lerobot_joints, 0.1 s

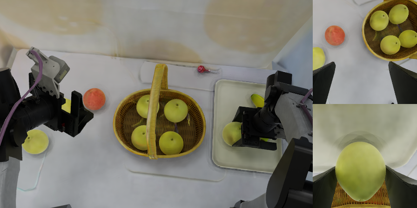R joints -16 96 61 -59 -4 80, 262 -258 50, -5 8 -100, -99 10 6, 71. L joints 11 61 65 -52 39 21, 266 184 245, 63 -51 -58, -51 -84 19, 86. Camera 3 4 864, 40 -2 -92, -1 -100 2
{"right_j1.pos": -16.1, "right_j2.pos": 96.0, "right_j3.pos": 61.1, "right_j4.pos": -59.2, "right_j5.pos": -3.8, "right_j6.pos": 79.7, "right_grip.pos": 82, "left_j1.pos": 11.1, "left_j2.pos": 61.5, "left_j3.pos": 65.3, "left_j4.pos": -52.2, "left_j5.pos": 38.7, "left_j6.pos": 21.4, "left_grip.pos": 99}

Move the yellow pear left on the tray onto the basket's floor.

{"right_j1.pos": -11.5, "right_j2.pos": 92.4, "right_j3.pos": 70.7, "right_j4.pos": -69.5, "right_j5.pos": -2.6, "right_j6.pos": 83.7, "right_grip.pos": 63, "left_j1.pos": 11.1, "left_j2.pos": 61.5, "left_j3.pos": 65.3, "left_j4.pos": -52.2, "left_j5.pos": 38.7, "left_j6.pos": 21.4, "left_grip.pos": 99}
